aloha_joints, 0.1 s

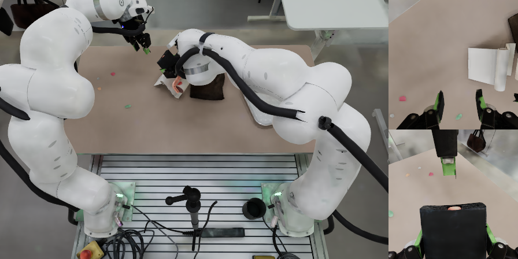R joints 48 20 1 -107 107 169 -111, 535 132 132, 41 73 -55, 87 -50 0, 83. L joints -22 14 13 -98 -15 107 27, 591 241 161, -10 -17 -98, -49 -85 20, 52. Camera -164 10 971, 42 1 -91, 0 -100 -1
[-0.388, 0.247, 0.229, -1.705, -0.255, 1.865, 0.470, 0.60, 0.837, 0.355, 0.014, -1.862, 1.863, 2.957, -1.939, 0.95]

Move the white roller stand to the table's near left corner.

[-0.387, 0.245, 0.225, -1.710, -0.288, 1.858, 0.478, 0.60, 0.825, 0.255, 0.019, -1.975, 1.771, 2.957, -1.852, 0.50]
